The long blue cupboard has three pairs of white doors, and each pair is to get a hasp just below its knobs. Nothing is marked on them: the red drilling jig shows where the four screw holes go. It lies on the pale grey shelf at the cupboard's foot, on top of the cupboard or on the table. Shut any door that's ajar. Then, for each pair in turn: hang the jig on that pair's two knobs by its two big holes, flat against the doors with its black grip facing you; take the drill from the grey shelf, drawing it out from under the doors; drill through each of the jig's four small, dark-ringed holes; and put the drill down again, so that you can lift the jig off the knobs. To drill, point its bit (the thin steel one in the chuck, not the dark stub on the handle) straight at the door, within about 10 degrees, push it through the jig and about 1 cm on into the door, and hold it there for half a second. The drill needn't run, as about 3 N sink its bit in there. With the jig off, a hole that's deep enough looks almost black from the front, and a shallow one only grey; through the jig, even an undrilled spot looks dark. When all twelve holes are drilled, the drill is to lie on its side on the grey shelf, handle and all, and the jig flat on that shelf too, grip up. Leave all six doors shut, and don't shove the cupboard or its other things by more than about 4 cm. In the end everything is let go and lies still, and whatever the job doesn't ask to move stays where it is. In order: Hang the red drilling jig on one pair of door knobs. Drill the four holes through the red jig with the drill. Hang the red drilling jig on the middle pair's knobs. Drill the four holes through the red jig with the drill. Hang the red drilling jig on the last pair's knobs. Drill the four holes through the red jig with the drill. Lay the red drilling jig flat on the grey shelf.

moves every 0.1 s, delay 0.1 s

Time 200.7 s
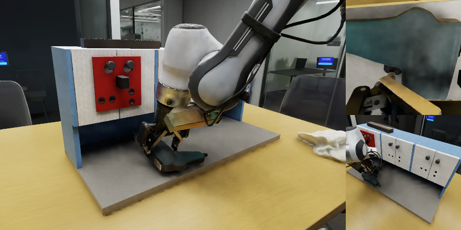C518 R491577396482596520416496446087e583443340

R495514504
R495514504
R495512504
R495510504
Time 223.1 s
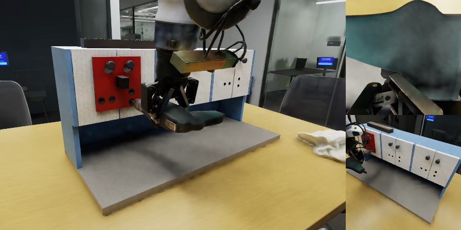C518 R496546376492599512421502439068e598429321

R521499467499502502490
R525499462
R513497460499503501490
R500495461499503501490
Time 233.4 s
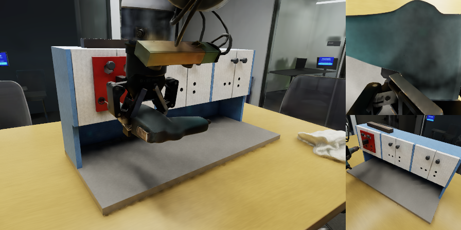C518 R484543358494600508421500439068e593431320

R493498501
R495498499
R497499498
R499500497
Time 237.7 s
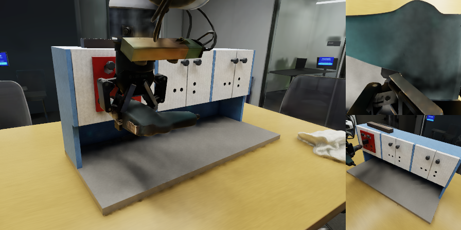C518 R479543363496600507421501439068e588434324

R492496509501502502490
R492496509501502502490
R492496509501502502490
R492496509501502503490
R492496509501502503490
R492496509501502503490
R492496509501502503490
R492496509501502503490
R495499503501502503490
R498502497501502503490
R502502491501502503490
R507502485501502503490
R512501479501502503490
R517500473
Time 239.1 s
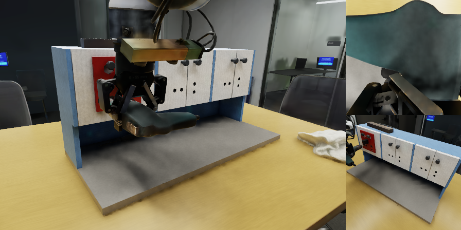C518 R479543363495600507421500439068e589434324

R524502469501503501490
R529505468501503502490
R533516479501504502490
R536526490501505503490
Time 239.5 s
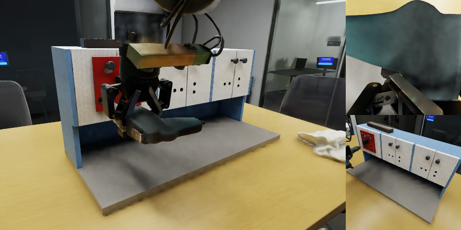C518 R482545358495600507421500439068e591432322

R537532499502506503490
R537536506502507503490
R537536509503507503490
R535534509503506503490
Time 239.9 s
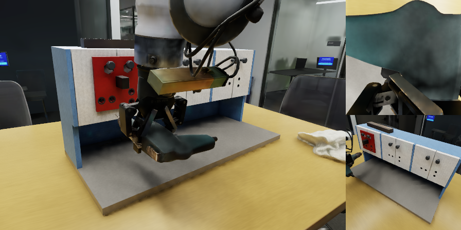C518 R490555360493599507419499442068e593431322

R529534513503506503490
R522535518503505503490
R516532519503505503490
R505526524502504503490
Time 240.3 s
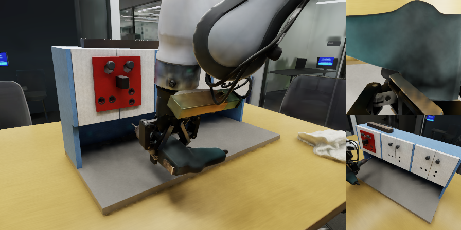C518 R497565367491599510417498445068e592432325

R495520528501504503490
R488514527501503502490
R481510531501502502490
R477509533
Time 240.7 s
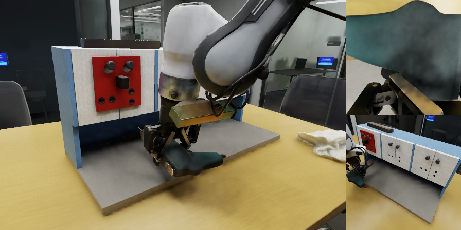C518 R497571377490599511415497448068e588436331

R478509530
R478510532
R480511530501500500490
R482510527
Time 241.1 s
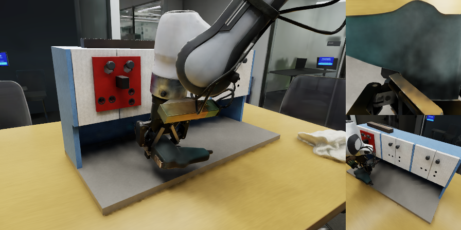C518 R491572388488599512414496449068e584441337

R486509519
R489511512
R492513507
R494514504
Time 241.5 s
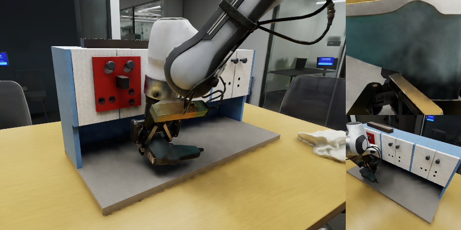C518 R486575396487598513414496450068e580446341

R495513502
R497509499
R498508497
R499508495
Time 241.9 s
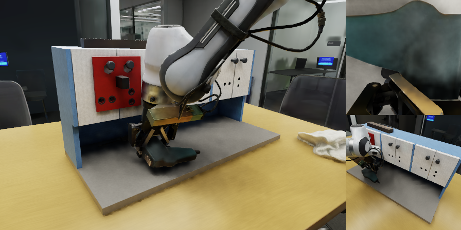C518 R484578398488598513414496450068e578449343

R500509495
R500510495
R500509495
R500507494
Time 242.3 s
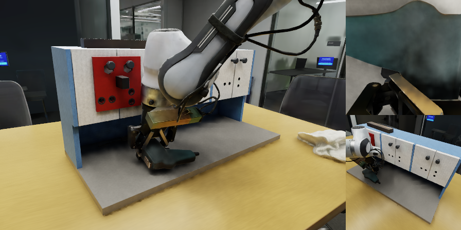C518 R484581399488598513414496450068e577451344

R500505493
R500505493
R500505493
R500504493
R500504493
R501504494
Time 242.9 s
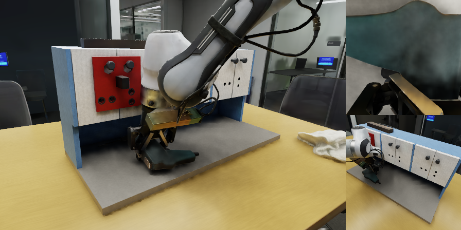C518 R484581399488598513414497449068e576451344

R501503495
R501503495
R501503495
R501502495
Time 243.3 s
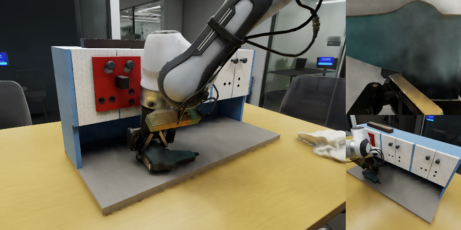C518 R484581399489598513415497448068e576451344

R501502495
R501502495499502500519
R501502496499502500519
R501502496499501500519
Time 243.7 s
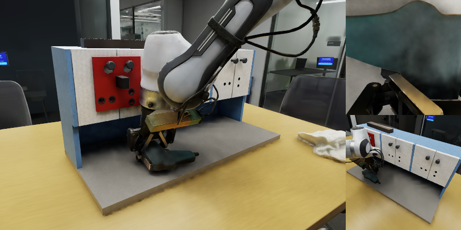C518 R484582398489598513414497448072e576451344

R502501498499500500512
R504501500
R505501501
R505501501
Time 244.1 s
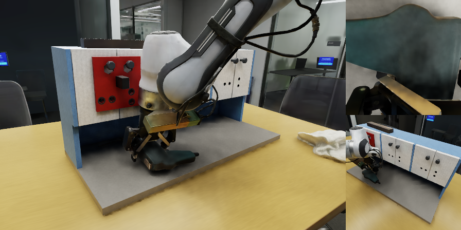C518 R483582397488598513414496449087e576451344

R505501501
R504501501
hold
hold
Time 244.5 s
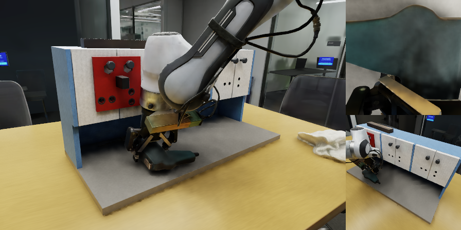C518 R484582398489599513413497450087e576451344

R499498499
R500485498
R501471496
R503453495
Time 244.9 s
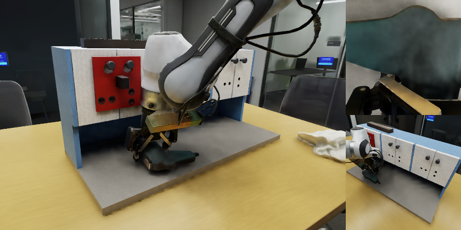C518 R484581398488598512414496449087e577450344

R506440494
R504433487506499501500
R502431480511497504500
R497434474516496506500
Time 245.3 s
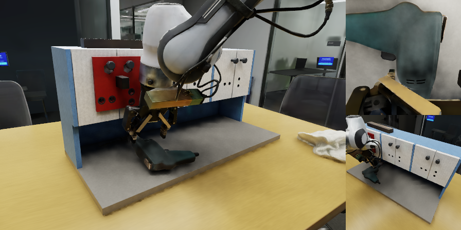C518 R483565396486598514415495448087e582443338

R492436473519496508500
R485437479520497509500
R480437486520498510500
R479435492518498510500
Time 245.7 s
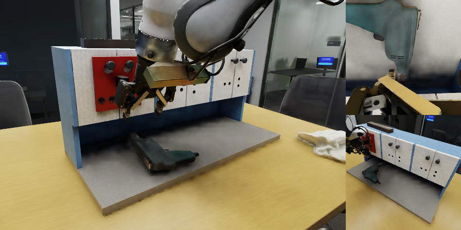C518 R479545388477593530419498442087e590434328

R478433495516498509500
R485453499511499507500
R492472502507501504500
R497490504504502502500
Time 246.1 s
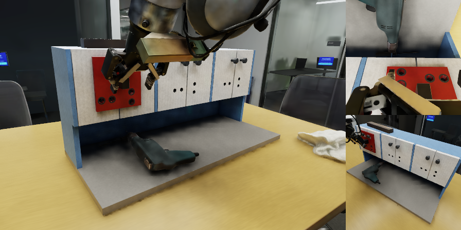C518 R473528385468585541421499439087e595430321

R498499505502502501500
R498501504
R496500504
R496500503
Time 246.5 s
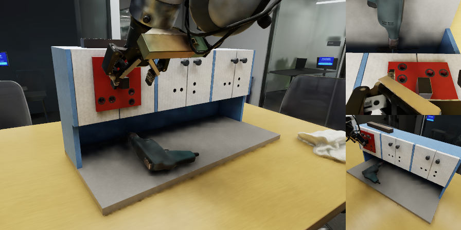C518 R474526386468585542421500439087e596430320

R495500502
R496500502
R496500502
R496500502
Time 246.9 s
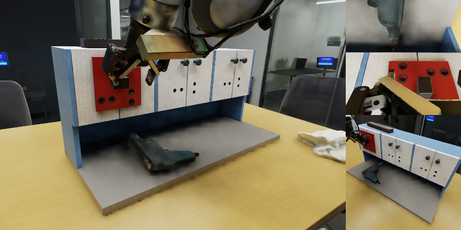C518 R473526386468584543420500440087e596430320

R496500502
R496500502
R497500501
hold
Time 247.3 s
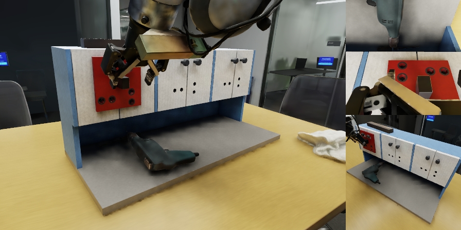C518 R473526386467584543420500440087e596430320

hold
hold
hold
hold
R497501504500500500488
